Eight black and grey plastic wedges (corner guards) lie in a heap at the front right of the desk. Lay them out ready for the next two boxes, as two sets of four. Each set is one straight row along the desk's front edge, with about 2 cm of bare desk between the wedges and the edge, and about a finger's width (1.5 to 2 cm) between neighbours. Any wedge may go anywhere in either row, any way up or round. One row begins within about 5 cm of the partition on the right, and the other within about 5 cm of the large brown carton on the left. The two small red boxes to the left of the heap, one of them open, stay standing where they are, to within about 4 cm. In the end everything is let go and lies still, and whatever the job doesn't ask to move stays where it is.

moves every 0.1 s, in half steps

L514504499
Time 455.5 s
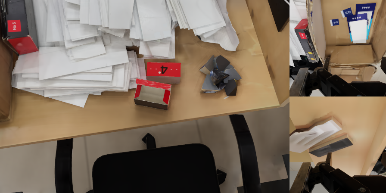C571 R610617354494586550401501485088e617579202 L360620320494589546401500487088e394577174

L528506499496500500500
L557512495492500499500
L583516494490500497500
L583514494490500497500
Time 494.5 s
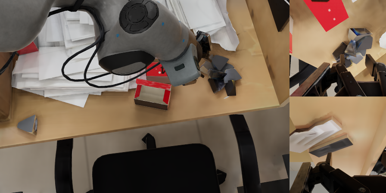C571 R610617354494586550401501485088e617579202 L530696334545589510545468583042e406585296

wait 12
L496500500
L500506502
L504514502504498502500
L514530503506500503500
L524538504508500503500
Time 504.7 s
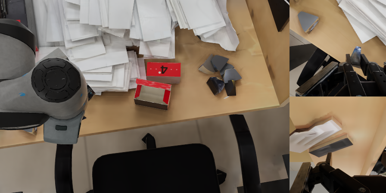C571 R610617354494586550401501485088e617579202 L441693304479597513574507567022e370556257

L464492497502510500490
L454496494504510502490
L470492499504510498490
L468496499504508500490
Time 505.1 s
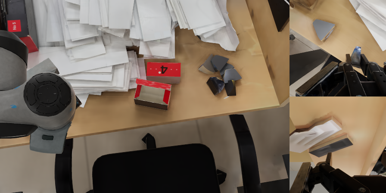C571 R610617354494586550401501485088e617579202 L431697300472595513575513564022e366557257

L466498499504510500490
L464500501504510502490
L472500503504508500490
L485502511504506496490
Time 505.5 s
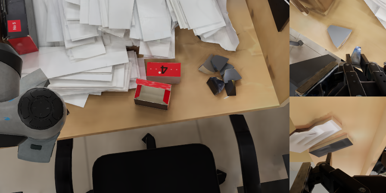C571 R610617354494586550401501485088e617579202 L421701296466593513576519562022e365557256

L498504520505506492490e476508502
L508502525505504490490e482506504
L517504530505504488490
L527504529505504486490
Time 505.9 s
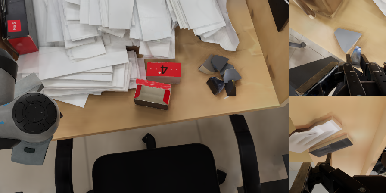C571 R610617354494586550401501485088e617579202 L416704296465593513576520562022e364557256

L531504531505504488490
L533500531507506491490
L531500535509506491490
L531502537509506493490e528494507
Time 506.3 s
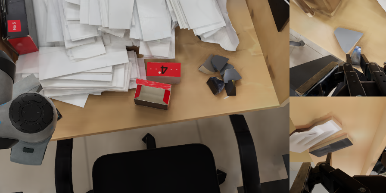C571 R610617354494586550401501485088e617579202 L415707296466593512576520562022e365557257

L531502535509506493490
L531500535507506493490
L533496535507506493490
L533496535507506491490
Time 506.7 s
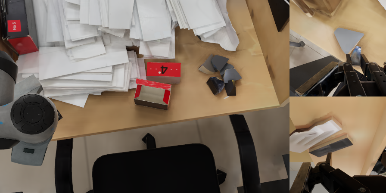C571 R610617354494586550401501485088e617579202 L415708296465593512576520562022e366557258

L533496535507506491490
L533496535507506491490
L533496535507506491490
L533496535507506491490
L533496535507506491490
L533496535507506491490
L533496535507506491490
L535496535507506491490
L535496537507506491490
L537496538507506491490
L537494538507506491490
L537494538507506491490
L537496538507506491490
L537496538507506491490
L537496538507506491490
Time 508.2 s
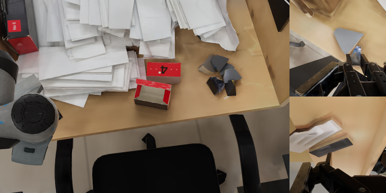C571 R610617354494586550401501485088e617579202 L415708296465593513576520562022e366557258

L535496535507506491490
L535496535507506491490
L535496535507506491490
L535496535507506491490
L527494529507506491490
L522494522507506491490
L518494518507506491490
L515494513507504491490
L509494509505504490490
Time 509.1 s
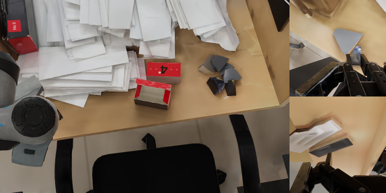C571 R610617354494586550401501485088e617579202 L415708296465593514577519561022e366557258

L506494505505504490490
L502494500503502490490
L502494500501502490490e450514495
L504494500501502490490e454514498
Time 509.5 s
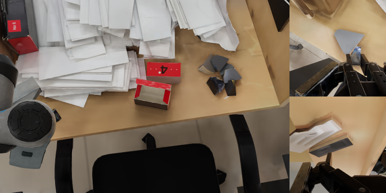C571 R610617354494586550401501485088e617579202 L414708296466593516577518561022e365557257

L506494501499502492490
L508494503499500492524
L510494503499502492524
L510494503499502492524
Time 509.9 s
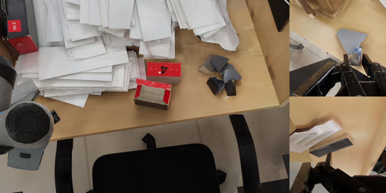C571 R610617354494586550401501485088e617579202 L413708294465593515577519561036e363558257

L515490509501502492515
L524486518503502490500
L526484521503502490500e470512503
L522486518503502492500e476508502
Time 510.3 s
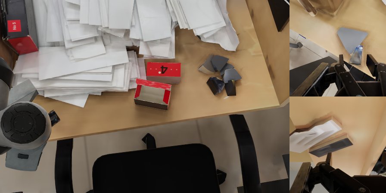C571 R610617354494586550401501485088e617579202 L414708295468594515577516561045e360559257

L515490513
L505494509
L497498506
L494500503
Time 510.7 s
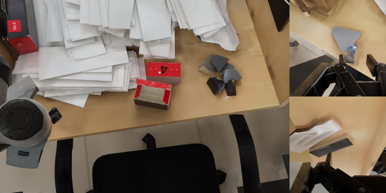C571 R610617354494586550401501485088e617579202 L416707296471594516578514561045e358560257

L494500503
L496500502
hold
hold
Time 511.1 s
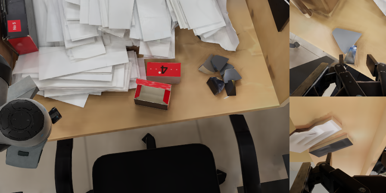C571 R610617354494586550401501485088e617579202 L416706296470594516578514561045e358560257

hold
L496504502
L496504502
L492506499
L488510499
L486512499
L484514497
L484514497
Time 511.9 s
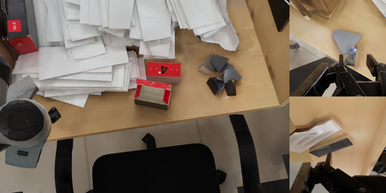C571 R610617354494586550401501485088e617579202 L415707296470594517578515560045e358560257

L486514495e502502504
L489512493e500502504
L493512491
L495510489
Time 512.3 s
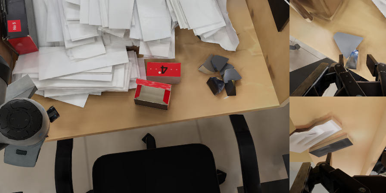C571 R610617354494586550401501485088e617579202 L414707297469594517578515560045e358560257

L497508490
L499508490
L501506492
L505504494
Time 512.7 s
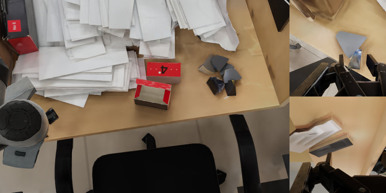C571 R610617354494586550401501485088e617579202 L413708296469594516578516560045e357560257

L504502496
L504500498
hold
hold
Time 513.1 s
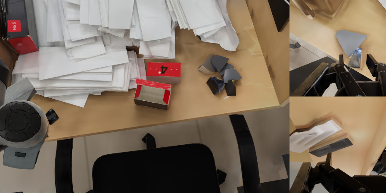C571 R610617354494586550401501485088e617579202 L413708295470594516578515561045e357560257

hold
L502500502500500500460
L500500502500500500460
L500500502500500500460
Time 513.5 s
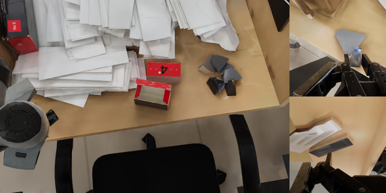C571 R610617354494586550401501485088e617579202 L413708295470594516578515561026e358560257

L500500502500500500472
L500500502500500500478
L500500502500500500478
L500500502500500500478
hold
L502496504
L504490504
L504490504
L505484507
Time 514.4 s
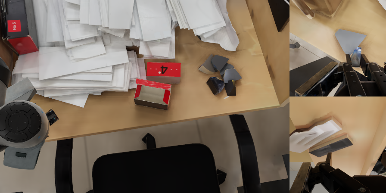C571 R610617354494586550401501485088e617579202 L414708296470594516578515561023e358560257

L507478507
L507474507
L508470505
L506470501
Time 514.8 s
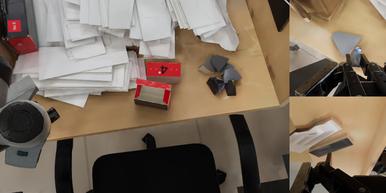C571 R610617354494586550401501485088e617579202 L415706297469593519579514560023e358560257

L506468499e442524499
L508470499494488499490e447524503
L510470497494480497490
L514472497494476497490
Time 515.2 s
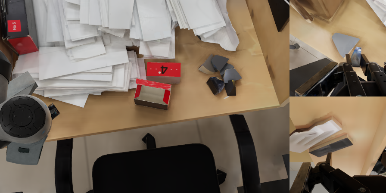C571 R610617354494586550401501485088e617579202 L415704298468593518577514563023e355561257

L515476493494466497490
L515482491494456497490
L513484493494450497490
L509488495494446499490
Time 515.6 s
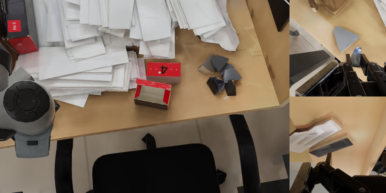C571 R610617354494586550401501485088e617579202 L417702298468594511564513576023e355561259

L504490496494446501490
L502492496494446501490e515500515
L502492498496446504490e519498516
L504492498496446504490
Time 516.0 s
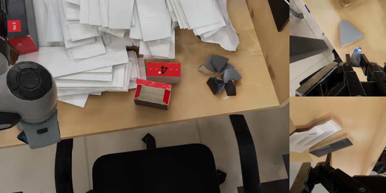C571 R610617354494586550401501485088e617579202 L419702298469595501541512590023e356561261

L504492496494446503490
L504494496494446503490
L502494496494446503490
L504496496494446503490
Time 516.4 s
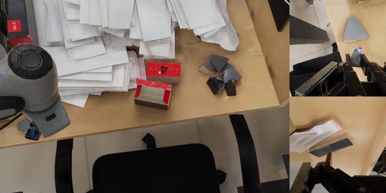C571 R610617354494586550401501485088e617579202 L420702298471595491512513598023e358561262

L507496495494446501490
L509498495494446501490
L509498495494446499490
L509500493494446499490
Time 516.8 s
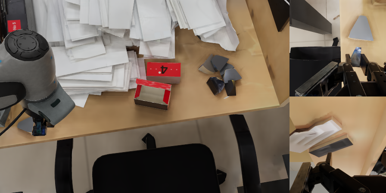C571 R610617354494586550401501485088e617579202 L421702298475595483488514598023e360561263

L509500493494446499490
L509500493494446499490
L509504493494454499490
L511508493494460499490
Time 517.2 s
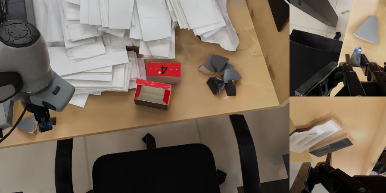C571 R610617354494586550401501485088e617579202 L422702299481595477462515591023e360561263

L509512491494474499490
L509514491494486501490
L507514491494494501490
L507510491496498502490
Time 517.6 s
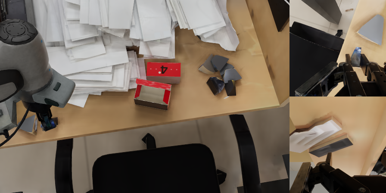C571 R610617354494586550401501485088e617579202 L423705299485595475453516587023e362561264

L505510490
L503512490e517500512
L501510488494498501490e513500511
L501508488494498501490
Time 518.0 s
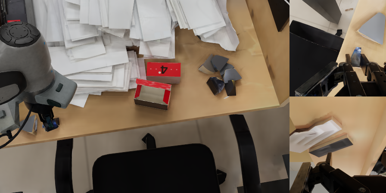C571 R610617354494586550401501485088e617579202 L423707299485595475452515586023e364561266

L501504490
L501502490
L501500488
L501498488
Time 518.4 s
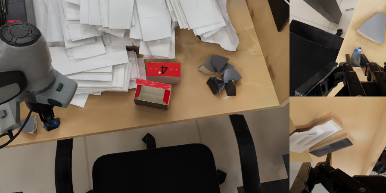C571 R610617354494586550401501485088e617579202 L423707299485595474451515586023e365561266

L501498488
L501498488
L499498488
L499498488
L497498492
L495500493
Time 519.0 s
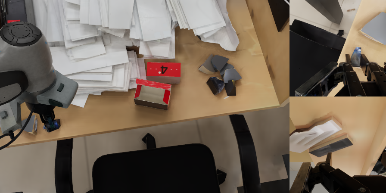C571 R610617354494586550401501485088e617579202 L424707298485595473451516585023e365561266

L496500496
hold
hold
hold
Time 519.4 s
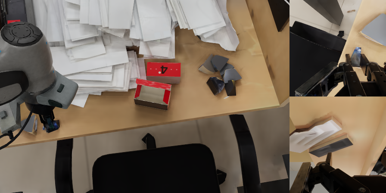C571 R610617354494586550401501485088e617579202 L423707298484595472451517586022e366561266

hold
hold
L500498500500500500524
L500498500500500500524
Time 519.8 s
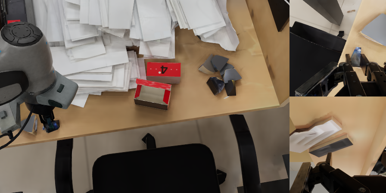C571 R610617354494586550401501485088e617579202 L423707298484595472452517586022e366561266

L500498500500500500524
L500498500500500500515
hold
hold
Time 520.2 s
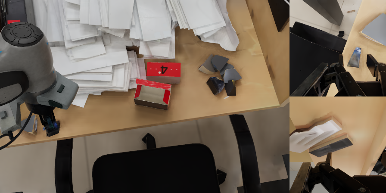C571 R610617354494586550401501485088e617579202 L423707298484595472452517586046e366561266

hold
hold
L498500502500500500460
L498500502500500500460
L498500502500500500460
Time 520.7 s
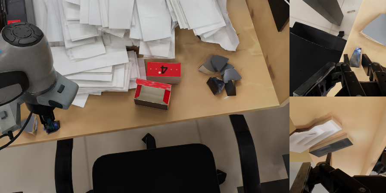C571 R610617354494586550401501485088e617579202 L423707297484595472452517586025e366561266

L500500502500500500472
L500502502500500500480
L502506502502500498490
L504508498502500496495
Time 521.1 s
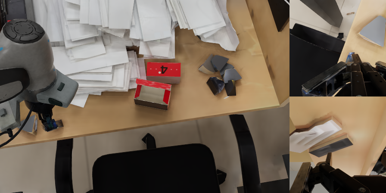C571 R610617354494586550401501485088e617579202 L422706298482594472452517586001e366560266

L506508497
L504508496
L502508496
L500506498
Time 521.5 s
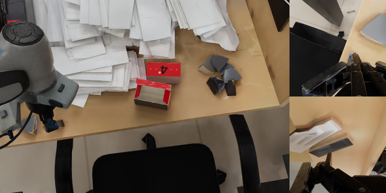C571 R610617354494586550401501485088e617579202 L423707298484595472452517586001e366560266

L498504500
hold
hold
hold
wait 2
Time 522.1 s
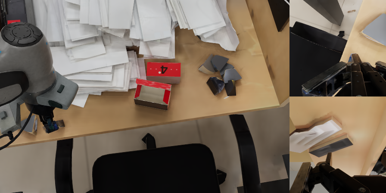C571 R610617354494586550401501485088e617579202 L423707297484595472452517586001e366561266

hold
hold
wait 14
L500496500
L500492500
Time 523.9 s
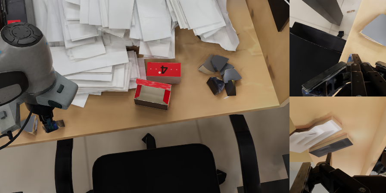C571 R610617354494586550401501485088e617579202 L423707298484595473452517586001e365560266

L502478500
L502468500
L506458499502500498514
L510454499505500494512
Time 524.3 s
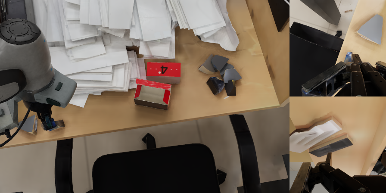C571 R610617354494586550401501485088e617579202 L423704299483595475453514587007e364560263

L518456500509502489531
L524460498511502485519
L528462497514500481534
L534464497514500479521
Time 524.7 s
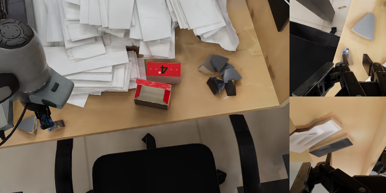C571 R610617354494586550401501485088e617579202 L423699301485597483456509590037e360559258

L536468497512498479525
L534470497510498479515
L530474497508496483513
L526476496505496486500
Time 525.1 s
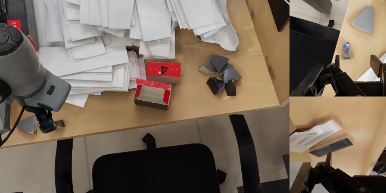C571 R610617354494586550401501485088e617579202 L426697301490599488458506591059e354560255

L522480496503496488500
L520484498503496490500e458520500
L518486498501496490500
L518486498501494492500
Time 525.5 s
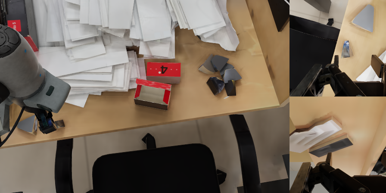C571 R610617354494586550401501485088e617579202 L426696302491599490458506591060e352561255

L516486496499494492500
L514488495499496492500
L511490495499498494500
L502494496
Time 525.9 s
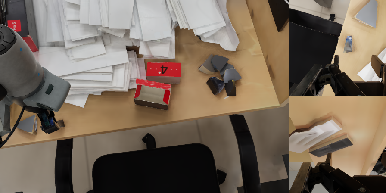C571 R610617354494586550401501485088e617579202 L429695301495599490457507590060e349563255

L496498498
L494500499
L494502501
L496502502
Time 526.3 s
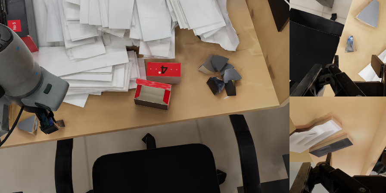C571 R610617354494586550401501485088e617579202 L429695301496599489457508590060e347564255

L498502502
L498502502
L498502502
L498502502
L498502504
L498502504
L498502504
L498502504
L498502504
L498502504
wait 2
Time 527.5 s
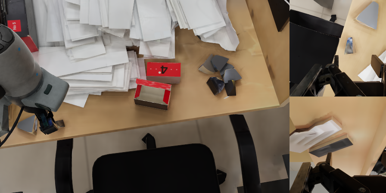C571 R610617354494586550401501485088e617579202 L428695301495599489457508590060e348564255

L502498502
L504498502
L504498502
L504498502
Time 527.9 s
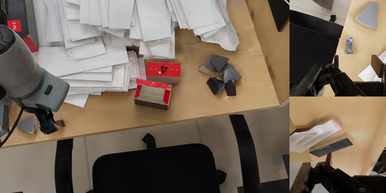C571 R610617354494586550401501485088e617579202 L428695301495599489457507590060e348563255

hold
L504502502502496500500
L502506500504494502500
L503516494509486507492
L503526490515478513492
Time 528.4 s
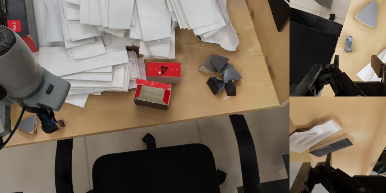C571 R610617354494586550401501485088e617579202 L429695301494599491454505588056e350562255

L501538484519474516487
L500548482520472518494
L495558486515480515494
L493558489509488511500
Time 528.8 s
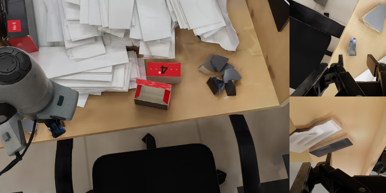C571 R610617354494586550401501485088e617579202 L429701299489599498444495583047e361558254

L492546495505494507500e573484517
L492540499504496504500e557492517
L496534498
L498528496
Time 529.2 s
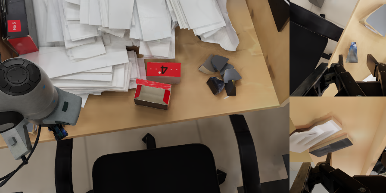C571 R610617354494586550401501485088e617579202 L428707300486599500443492582046e371556256

L498526496
L499526494
L499522492
L499522490
